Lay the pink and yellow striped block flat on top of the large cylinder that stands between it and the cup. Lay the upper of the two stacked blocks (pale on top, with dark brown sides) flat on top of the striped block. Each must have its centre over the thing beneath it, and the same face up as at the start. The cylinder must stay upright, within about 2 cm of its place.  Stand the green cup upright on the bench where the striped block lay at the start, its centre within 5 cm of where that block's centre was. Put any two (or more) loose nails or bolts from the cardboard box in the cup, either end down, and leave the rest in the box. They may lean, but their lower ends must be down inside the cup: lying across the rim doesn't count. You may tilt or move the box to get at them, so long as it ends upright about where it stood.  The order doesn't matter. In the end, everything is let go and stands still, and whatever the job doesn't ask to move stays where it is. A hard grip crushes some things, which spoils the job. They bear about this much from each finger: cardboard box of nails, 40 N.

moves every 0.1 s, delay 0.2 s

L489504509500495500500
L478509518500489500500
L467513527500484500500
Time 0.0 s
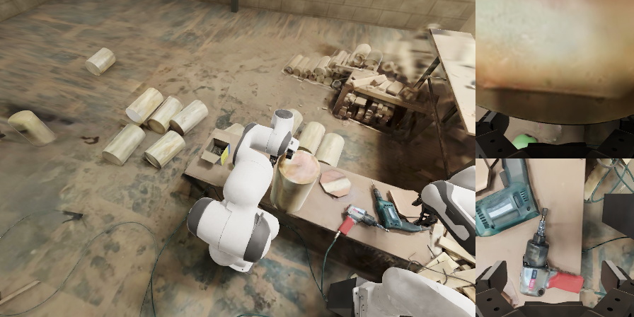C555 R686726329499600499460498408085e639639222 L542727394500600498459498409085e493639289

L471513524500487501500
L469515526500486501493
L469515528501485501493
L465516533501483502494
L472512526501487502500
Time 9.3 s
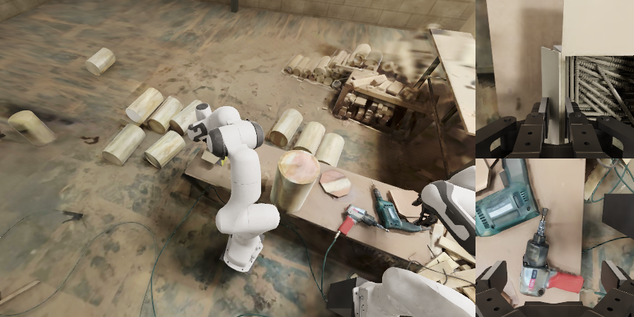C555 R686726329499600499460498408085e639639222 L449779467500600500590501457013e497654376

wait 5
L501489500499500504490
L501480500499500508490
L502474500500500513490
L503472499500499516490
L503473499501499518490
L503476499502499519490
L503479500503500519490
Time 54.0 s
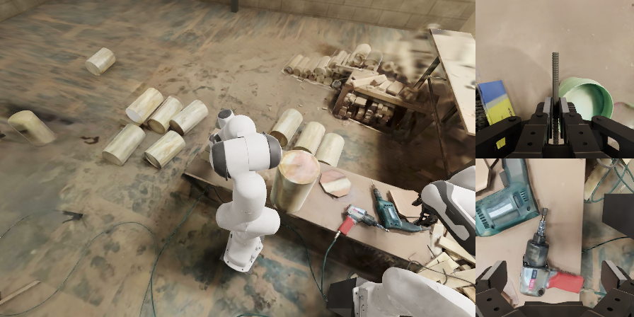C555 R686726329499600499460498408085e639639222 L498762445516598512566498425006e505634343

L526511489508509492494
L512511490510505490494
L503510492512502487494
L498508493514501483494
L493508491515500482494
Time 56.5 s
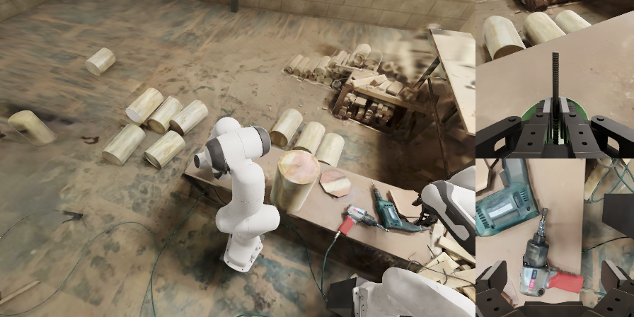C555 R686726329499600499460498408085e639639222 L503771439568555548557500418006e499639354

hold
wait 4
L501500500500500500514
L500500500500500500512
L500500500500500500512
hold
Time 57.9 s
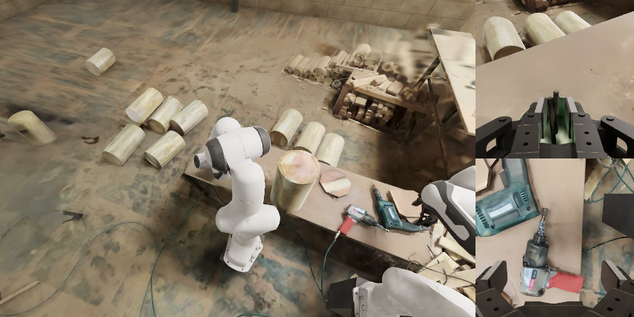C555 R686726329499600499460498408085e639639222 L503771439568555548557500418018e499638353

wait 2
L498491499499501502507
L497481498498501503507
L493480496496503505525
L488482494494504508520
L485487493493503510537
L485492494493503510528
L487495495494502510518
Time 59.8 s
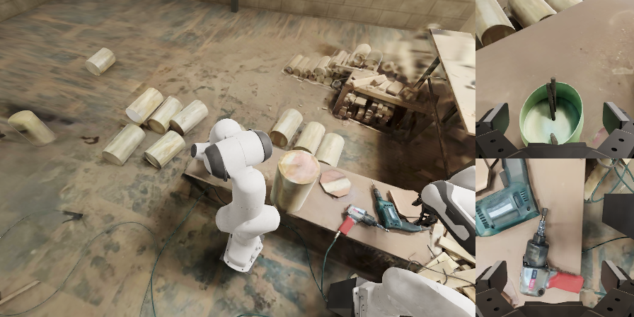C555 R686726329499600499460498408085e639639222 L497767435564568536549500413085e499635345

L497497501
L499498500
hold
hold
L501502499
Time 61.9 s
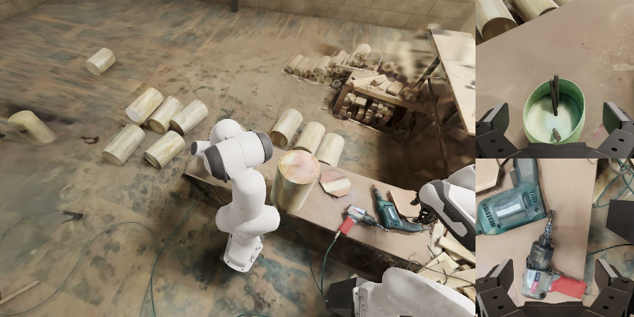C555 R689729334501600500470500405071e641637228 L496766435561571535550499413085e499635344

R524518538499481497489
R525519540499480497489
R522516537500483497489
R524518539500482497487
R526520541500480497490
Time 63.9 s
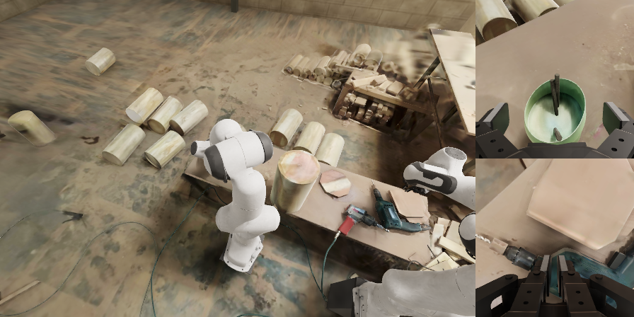C555 R716753375510599505546500411001e664635277 L495766435561571535550500413085e499635344

R511506519501492498500
R511506518501493499500
R510505517501494499499
R510505517502494499499
R510505516502494499499
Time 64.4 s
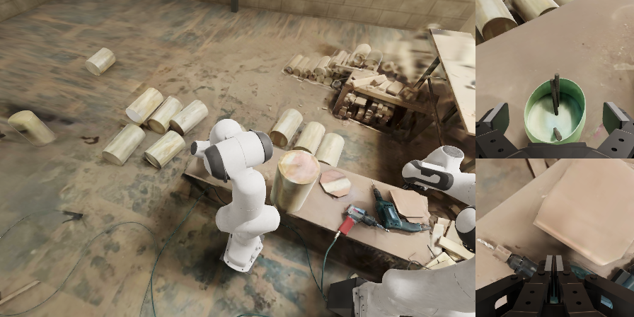C555 R718755379511599506553499415001e666637282 L495766435561571535550499413085e499635344

R508504513502496499499
R507503511501497499499
R505502509
R505501509
R504500508
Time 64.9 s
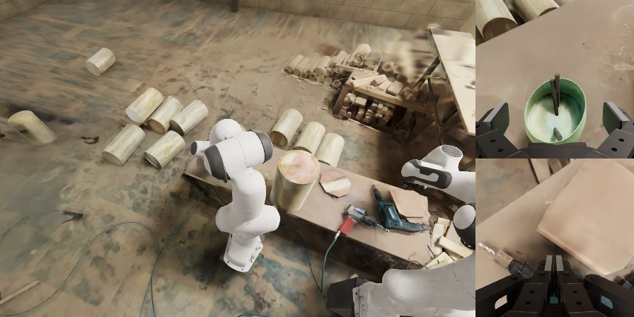C555 R719757381511599506556499417001e667637284 L495766435561571535550500413085e499635344

R504500508
R504500507
R503501505
R502501503
hold
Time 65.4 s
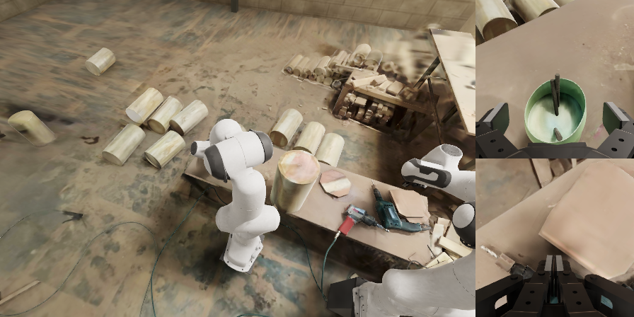C555 R720756382512599507557499418001e667638285 L495766435561571535550500414085e499635344

hold
hold
hold
hold
R499499499
hold
R499499499
R499499499
R499499499
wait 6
R496514500
R493529502
R491538503
R489548505
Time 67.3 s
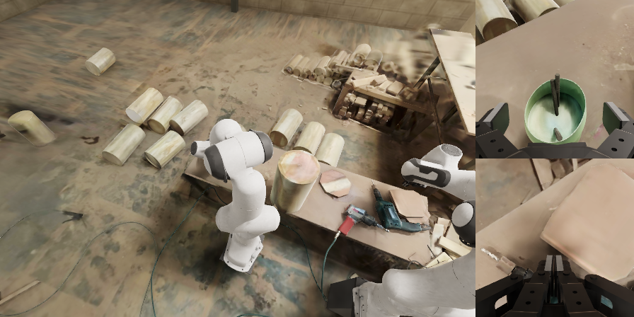C555 R721758383512599508557500418001e668639287 L495766435561571535550500414085e499635344

R488553507
R489550508
R489551508
R490552509
R492541508
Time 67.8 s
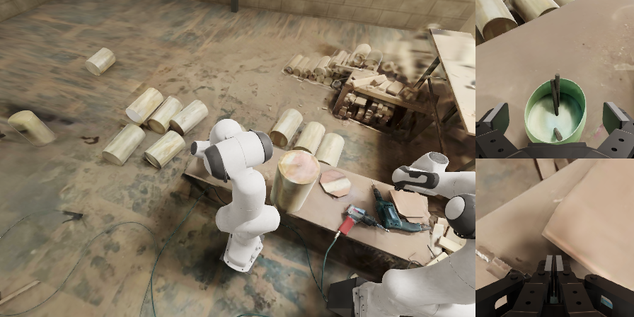C555 R717774383511599508559499419001e670643294 L495766435561571535550500414085e499635344

R494539506
R496537506
R497527506
R497519507
R504511503
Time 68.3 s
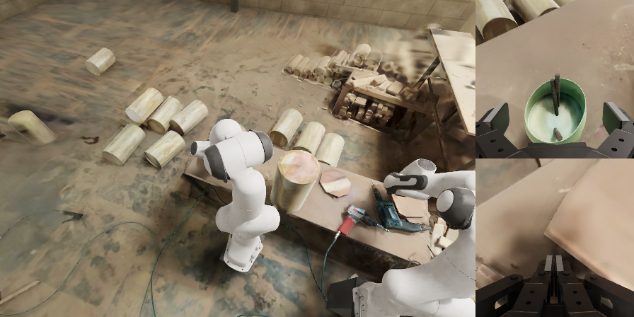C555 R716786383511599508559499419001e672648301 L495766435561571535550500414085e499635344

R511506500
R519505495
R525505491
R530505487
R532505485
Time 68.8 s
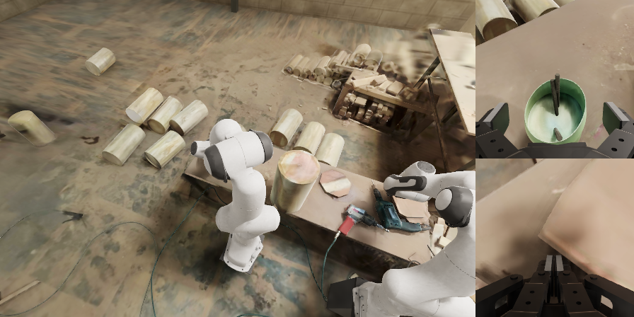C555 R719788382512599508557500418001e674649302 L495766435561571535550500413085e499635344

R533506483
R532506483
R521506489
R510506495
R497483503
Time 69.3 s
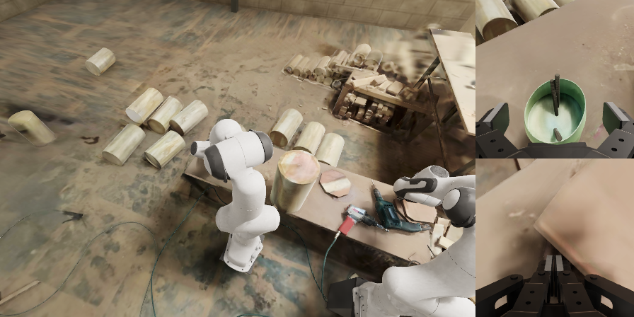C555 R732788375512599507557499418001e677648299 L495766435561571535550499413085e499635344

R488461508
R472445509501497502499
R459436506500496504499
R449448500499494504499
R443465494498493505499
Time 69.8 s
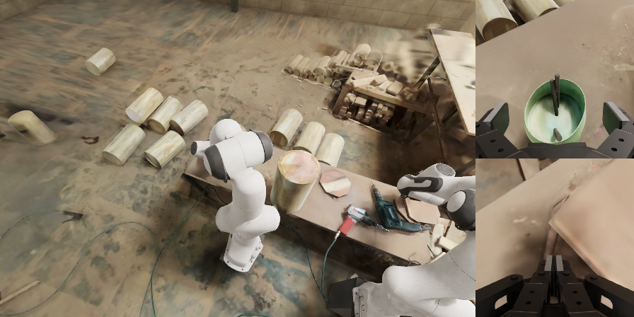C555 R729777379512599510559501419001e675645295 L495766435561571535550499413085e499635344

R442481490498492505499
R457493489497494504499
R459496489497494504499
R459495490497494504499
R453493492498493504499
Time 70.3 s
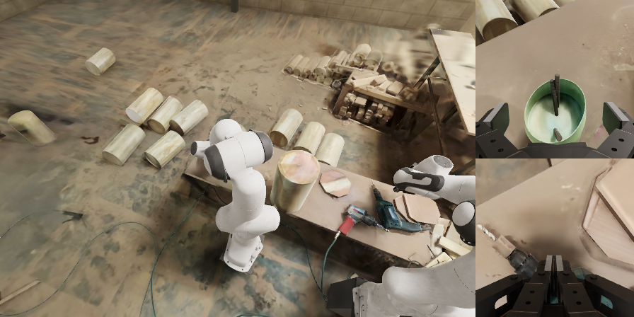C555 R711768380506599511565504425001e668639286 L495766435561571535550499413085e499635344

R462493492498494503499
R459492492498494503499
R457491491498493503499
R452491492497492504499
R462492492497494503499
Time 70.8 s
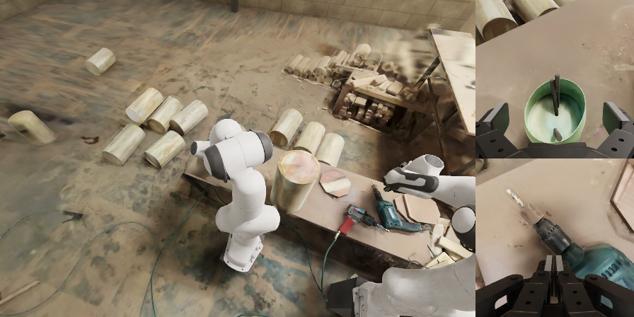C555 R697766380502599512571507430001e664637283 L495766435561571535550499413085e499635344

R461492492498494503499
R459492492498494503499
R454492491498493504499
R462493491497494503499
R461492491497494503499
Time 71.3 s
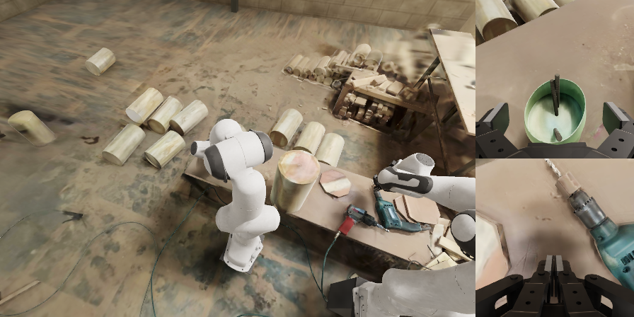C555 R682764380497599512576510436001e660635280 L495766435561571535550499413085e499635344

R459492492498493503499
R454491492498492504499
R463493492498494503499
R462493491497494503499
R460492491497493503499
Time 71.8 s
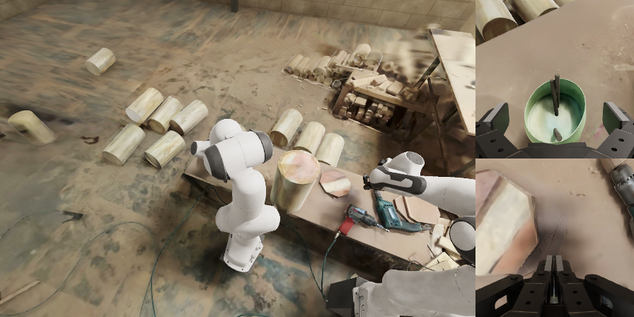C555 R667762381492599512581513443001e657634278 L495766435561571535550499413085e499635344

R455492492498492503499
R464493493498494503499
R462496493498494503499
R460498493497494503499
R458500493497493503499
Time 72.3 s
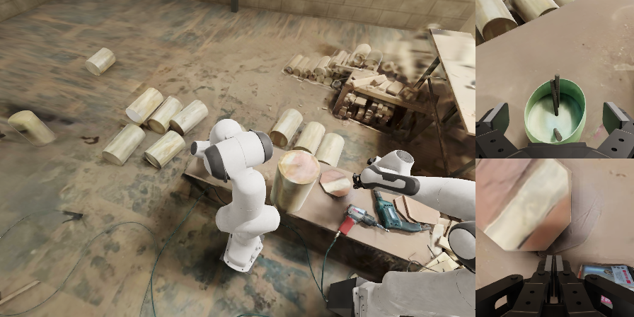C555 R653760381488599511585516450001e654634276 L495766435561571535550499413085e499635344

R464500493497494502499
R472508496497496502499
R480514497498498501499
R485518499
R487520501
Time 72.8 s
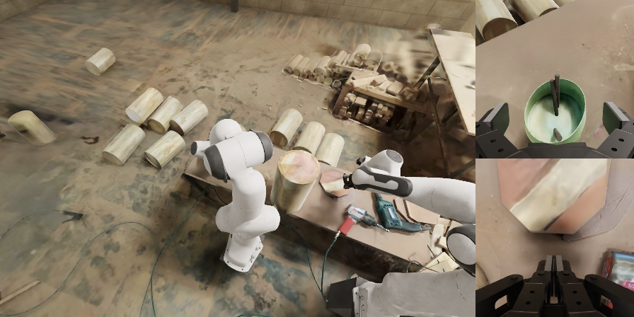C555 R641760380485598510588518456001e652634277 L495766435561571535550499413085e499635344

R488519502
R489517503
R490515503
R490513503
R490512504
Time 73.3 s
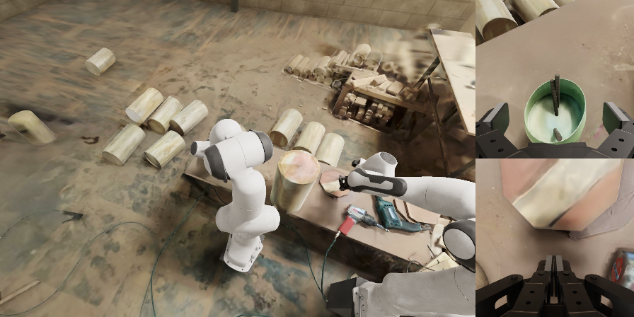C555 R638765380484598509588518457001e653635280 L495766435561571535550499413085e499635344

R490512504499501500499
R492510504
R493508503
R495506504
R496504504
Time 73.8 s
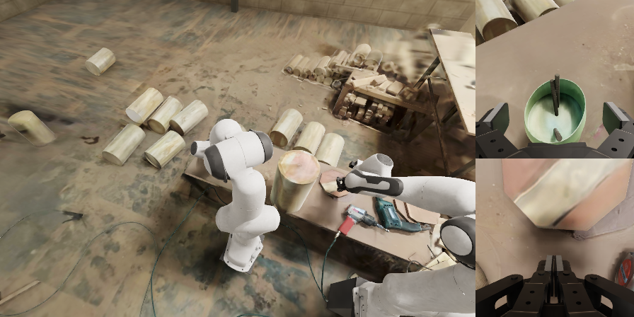C555 R636768380484598508589518458001e653636283 L495766435561571535550499413085e499635344

R496503504
R496503504
R496503503
R497503503
R499502502
hold
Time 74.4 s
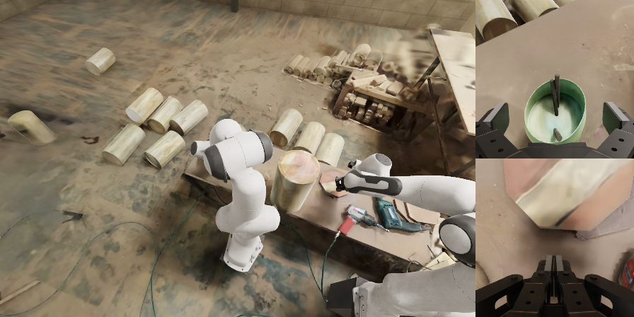C555 R635769381484598508588518456001e653636284 L495766435561571535550499413085e499635344

hold
hold
hold
hold
hold
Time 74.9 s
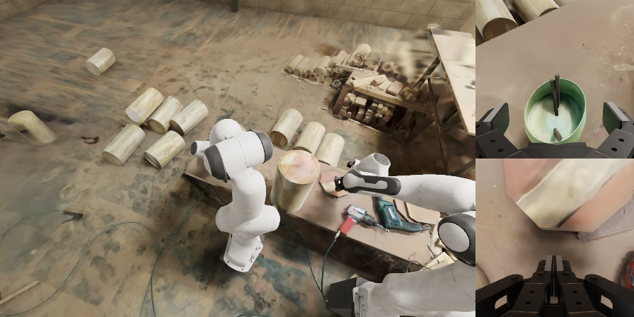C555 R635769381484598508588518456001e653637285 L495766435561571535550499413085e499635344

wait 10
R500514497
R499529495
R498541494
R496552494
R494557495
R493550497
R493546499
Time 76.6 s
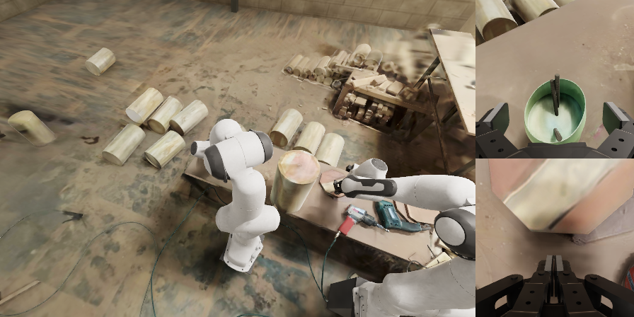C555 R635780379485598509588517456001e654639291 L495766435561571535550499413085e499635344

R495543501
R496531503
R497521504
R500512512
R503507519
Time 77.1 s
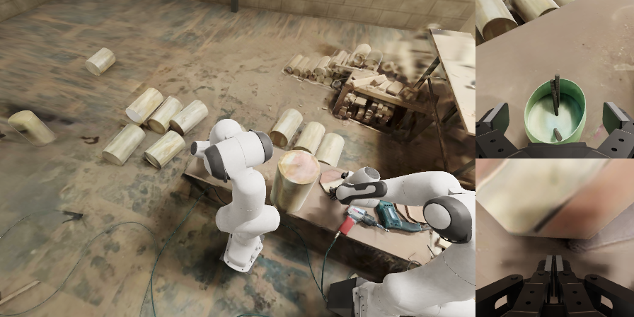C555 R635793378485598508588517456001e656645300 L495766435561571535550499413085e499635344

R507505525
R510505526
R512506528
R513506530
R514506533497499501499
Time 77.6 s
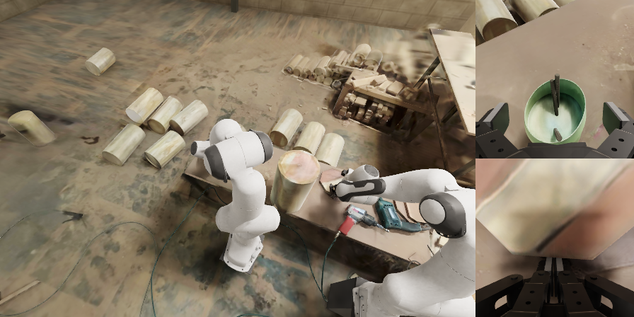C555 R637793385485598510588518456001e657648304 L495766435561571535550499413085e499635344

R515506534497499501499
R516506535497499501499
R516506535
R516506535
R516506535498498501499
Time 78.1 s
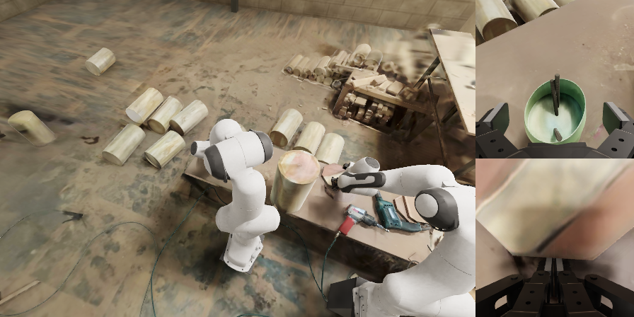C555 R643793397485598510587517455001e659652309 L495766435561571535550499413085e499635344

R511506526498498501499
R506505516498498501499
R502484506499494507499
R499463500501491512499
R510460507503489518515
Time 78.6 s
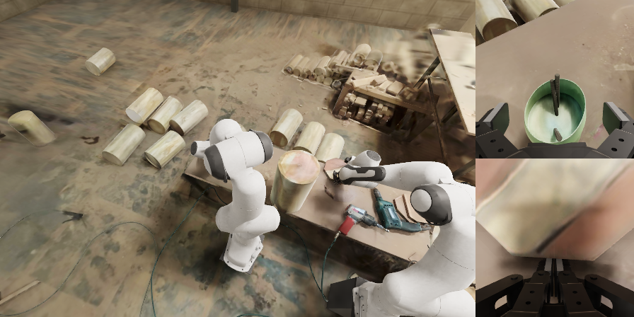C555 R647793405485598510587518455001e663655312 L495766435561571535550499413085e499635344

R523462514504488520515
R524473514503490517512
R526485519503490517519
R522495523503489518515
R516500526503489519515
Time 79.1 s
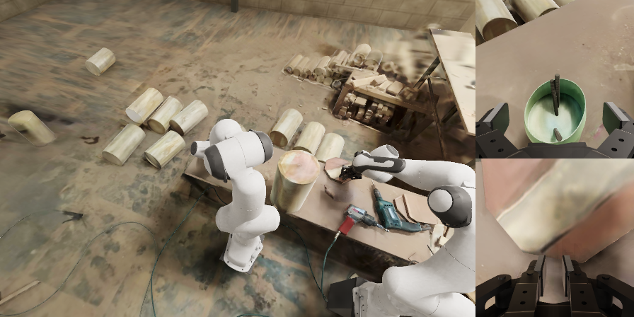C555 R657782409468594512587534465016e673655309 L495766435561571535550499413085e499635344

R519502531504489520523
R522502534505489522516
R520500534505490521515
R522498536506490522522
R523497537506489522516
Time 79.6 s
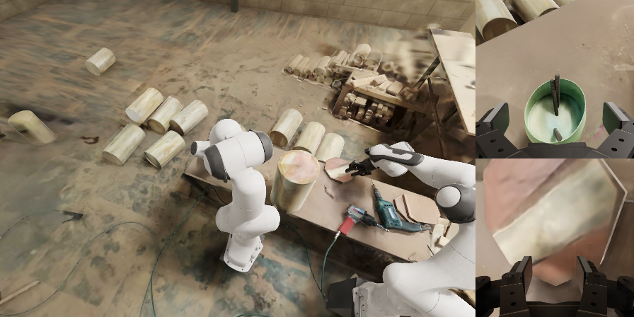C555 R669782417451587510583550476047e685664312 L495766435561571535550499413085e499635344

R520496536506490521513
R520502538507490522518
R519508537507490521514
R516511534507491520511
R508517527506494515500
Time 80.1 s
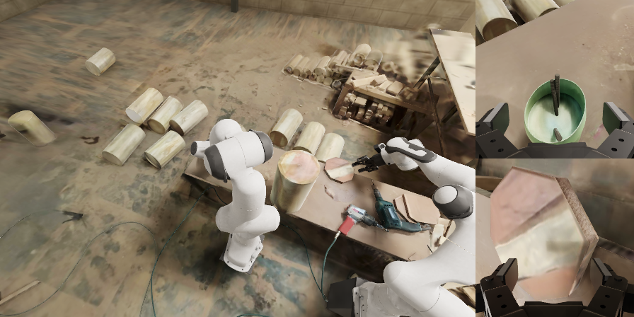C555 R680783426435576507574565486075e695681317 L495766435561571535550499413085e499635344

R501520520505496511500
R494518514504496508500
R490513511503496506500
R489507509503496504500
R491503507503496504500
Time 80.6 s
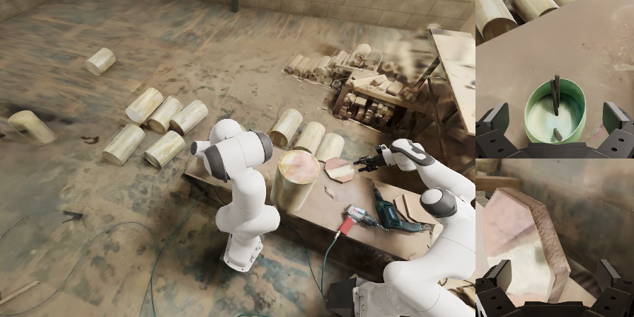C555 R684792431427568508567573489077e698698322 L495766435561571535550499413085e499635344

R492502505503496504500
R493502504503496504500
R493502503503496504500
R493502503502496504500
R493500502502496503500
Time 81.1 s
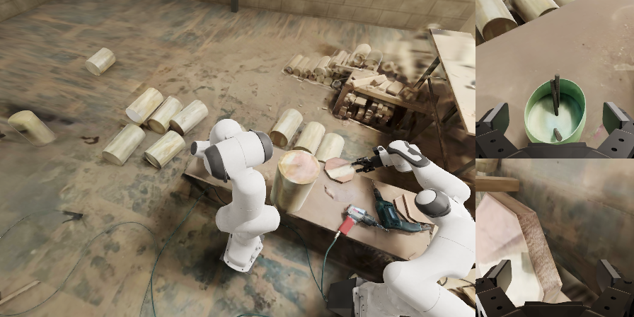C555 R683796433427568508567573490077e697703323 L495766435561571535550499413085e499635344

R493497503502496503500
R493495502503497503500
R493493502503497503500
R494493502502497503500
R494493502502497503500
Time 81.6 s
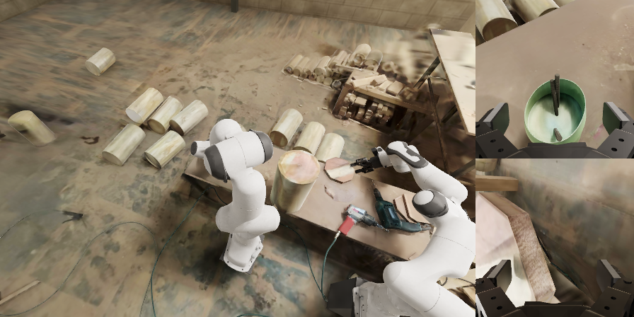C555 R683798433427568507567574490077e697705324 L495766435561571535550499413085e499635344

R494493502502497503500
R496495502502498503500
R497498501
hold
hold
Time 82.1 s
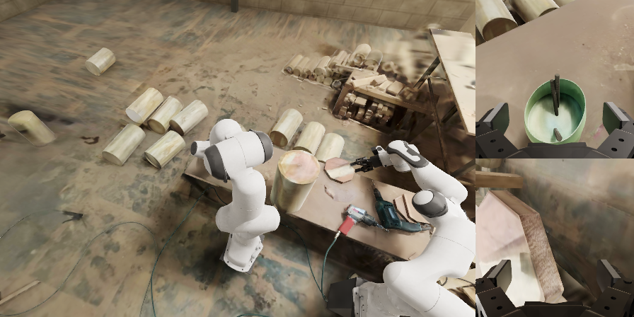C555 R682796433425566506566575494077e696706324 L495766435561571535550499413085e499635344

hold
hold
R500498500
R500498500
hold
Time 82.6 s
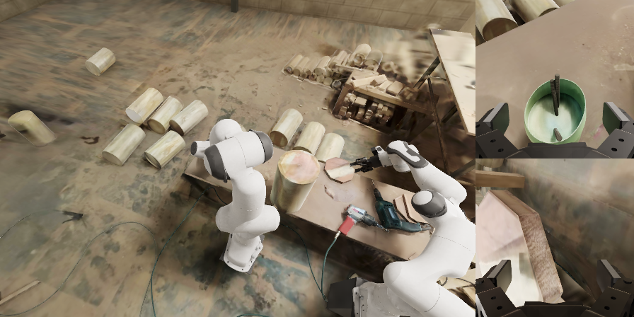C555 R682796433425565507565576494077e696707324 L495766435561571535550499413085e499635344

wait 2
R490500500
R480500501
R474501502
R472502502
R473503502
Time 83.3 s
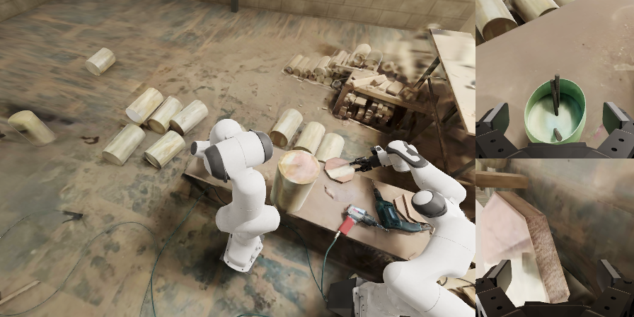C555 R678796434423564506563577495077e696706324 L495766435561571535550499413085e499635344

R475502502499501497500
R484500500499502496500
R492499499499502496500
R498490497501502501493
R502482496503501506493
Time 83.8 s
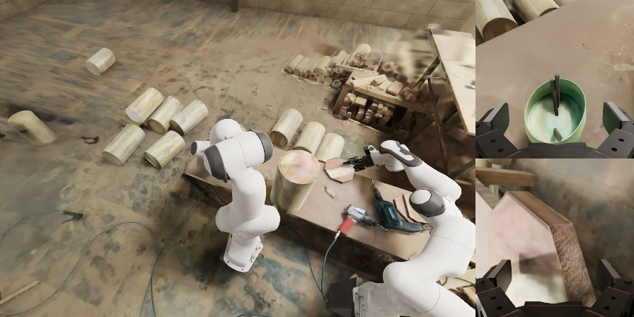C555 R669797435423563506563577496077e695706325 L495766435561571535550499413085e499635344

R504475495505500511489
R504471493505499513493
R504469492506498515489
R502470494506498516493
R500471495507498516489
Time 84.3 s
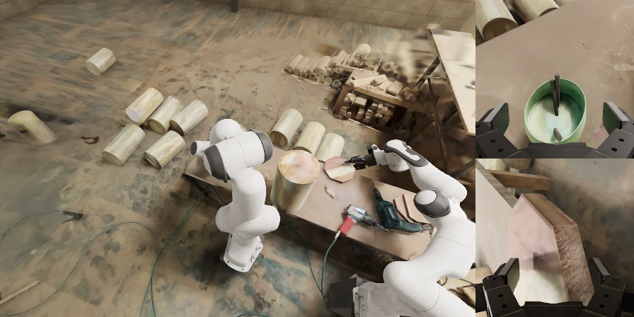C555 R671789434416553509554584500061e697705323 L495766435561571535550499413085e499635344

R499473497507498516493
R499482500505499512495
R498490501503500507500
R497497502501500504460
R496499502500500502460
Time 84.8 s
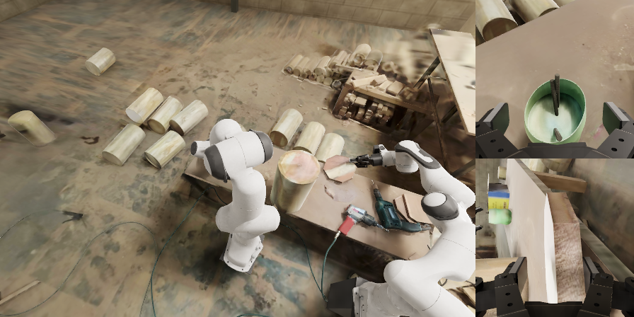C555 R672780433408538510539592508050e702706320 L495766435561571535550499413085e499635344

R496499501500500501460
R496499501500500501463
R497500501500500501472
R498501500500500501478
R499500500500500500478
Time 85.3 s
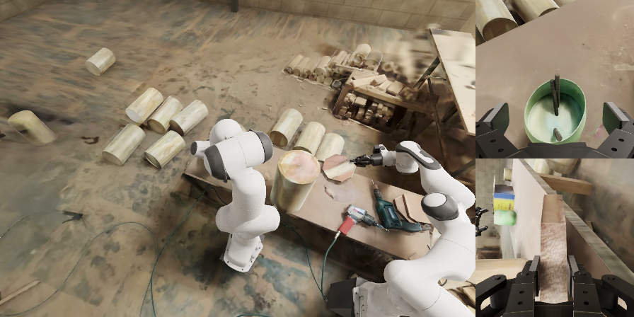C555 R671779433408537511538592508022e702707320 L495766435561571535550499413085e499635344

R500500500500500500478
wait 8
R499488499500506505490
R497477499500512511490
R493463496500517515490
R491455489499519517490
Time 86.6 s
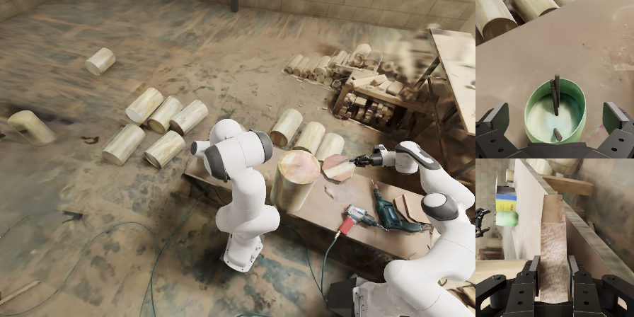C555 R671778434406532514534594507022e704706318 L495766435561571535550499413085e499635344

R483444478498516513490
R475437470497512509490
R467435463497509505490
R463435460496507502490
R462439458496506500490
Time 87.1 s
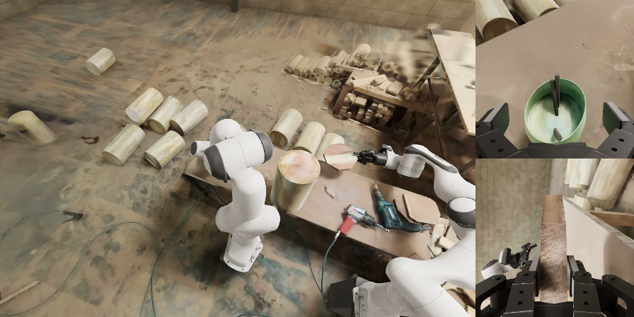C555 R667756434406510533513599505022e711693308 L495766435561571535550499413085e499635344

R464443457495506500490
R466447457495507500490
R468449458495507500490
R469451458495508499490
R469452460495508499490
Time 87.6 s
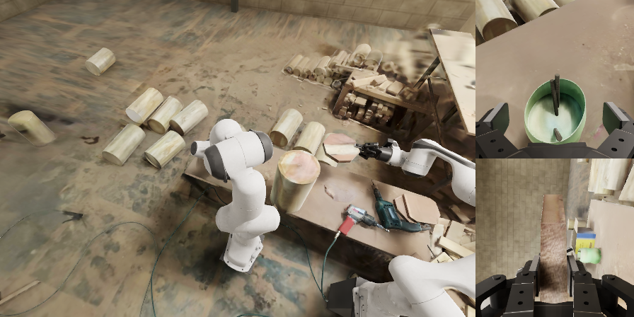C555 R654727425408503539505600505022e710671295 L495766435561571535550499413085e499635344

R468455459495508499490
R466459459495508499490
R462467457494507498490
R459474455494507497490
R460489457494506496490
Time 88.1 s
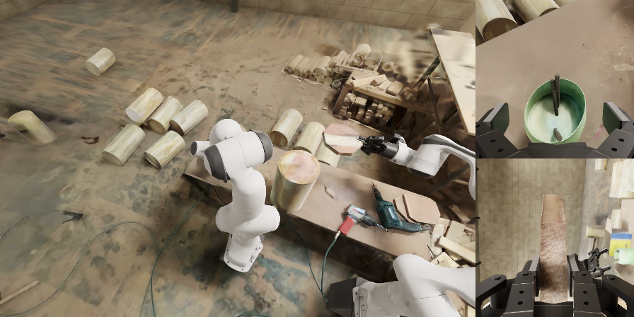C555 R641700414411495544498600505022e701652280 L495766435561571535550499413085e499635344

R462502459494506496490
R466511463494505496490
R480517474494505497490
R482517475495504498490
R480516474496504500490
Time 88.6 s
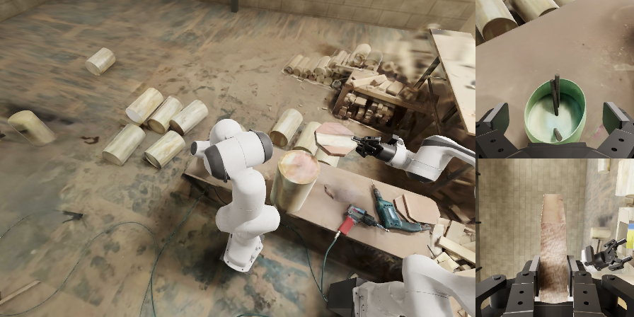C555 R624690401412498547500600503022e688639266 L495766435561571535550499413085e499635344

R474514469497504501490
R479512473497504501490
R478512470498503502490
R477513468498503502490
R473514465498503502490
